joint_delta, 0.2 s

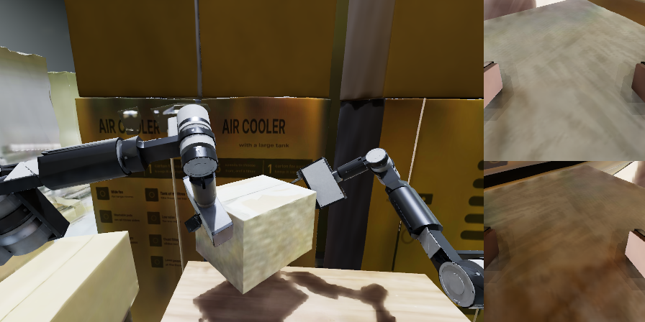R joints -14 88 89 -40 51 89 50, 851 -155 320, 31 76 -57, -47 -40 -79, 74. L joints -26 96 -5 -71 107 -94 -18, 649 85 320, 66 5 -75, 62 53 58, 74. Torso joints 492. Base. Camera 111 0 623, 97 1 -23, 1 -100 0

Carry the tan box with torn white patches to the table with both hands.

B498496489
